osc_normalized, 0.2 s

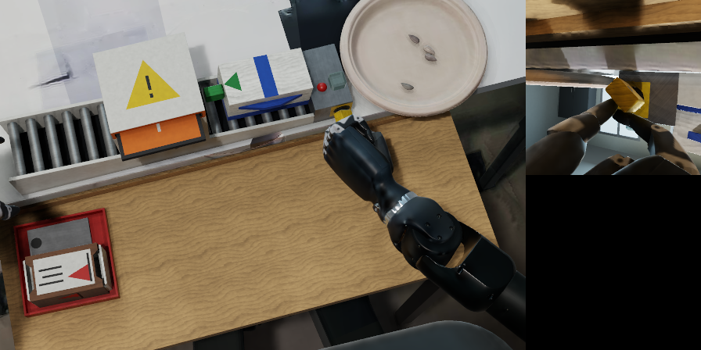R 544 -129 38, 89 -28 -35, 28 96 -6, 0, tips -6 98 174, -14 118 185, -23 86 125, -40 84 125, -57 84 117. L 485 327 174, 9 -62 -78, 99 11 2, 81, tips 21 76 170, 20 173 173, 26 105 118, 46 107 114, 62 108 107. Camera 123 74 1121, 31 -5 -95, -17 -99 0

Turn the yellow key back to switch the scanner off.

[0.005, 0.006, 0.006, -0.218, -0.023, -0.001, 0.99, 0.000, 0.000, 0.000, 0.000, 0.000, 0.000, 0.000, 0.000, 0.000, 0.000, 0.000, 0.000, 0.000, 0.000, 0.000, 0.000, 0.000, 0.000, 0.000, 0.000, 0.000, -0.82, 0.000, 0.000, 0.000, 0.000, 0.000, 0.000, 0.000, 0.000, 0.000, 0.000, 0.000, 0.000, 0.000, 0.000, 0.000]
